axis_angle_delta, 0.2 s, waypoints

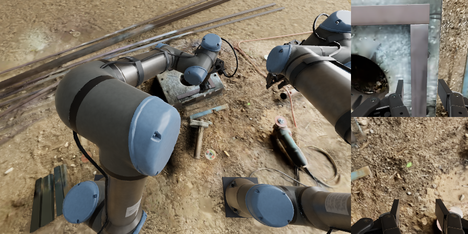R 473 -452 231, 0 0 -100, -2 -100 0, 49. L 543 -125 105, 0 1 -100, -93 -38 -1, 48. Camera 77 -7 820, 37 1 -93, 2 -100 -1

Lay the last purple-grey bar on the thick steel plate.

right position: 0.0 0.0 0.0; rotation: -0.08 -0.84 -0.53 0.1; gripper: 4.9
left position: 0.0 0.0 1.8; rotation: -0.43 -0.73 -0.53 0.2; gripper: 4.8
